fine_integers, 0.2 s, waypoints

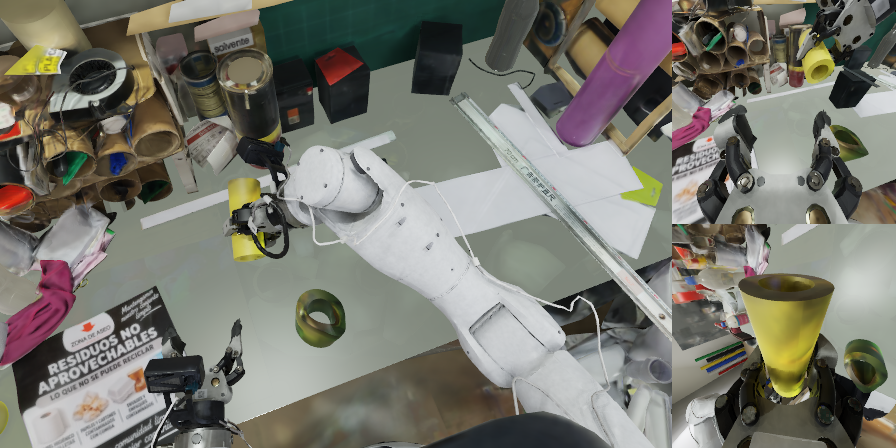R 566 64 251, 28 61 -74, -6 -76 -65, 51. L 432 157 245, 97 -23 -8, -23 -97 -1, 85. Camera 201 30 990, 40 -15 -91, -34 -94 0
56601,6355,25143,-24209,2013,-3228,5085,43190,15749,24453,21904,-2683,20133,8451

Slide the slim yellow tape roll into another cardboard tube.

56985,8868,25386,-24005,1936,-2760,920,43243,15781,24521,21897,-2676,20155,8513
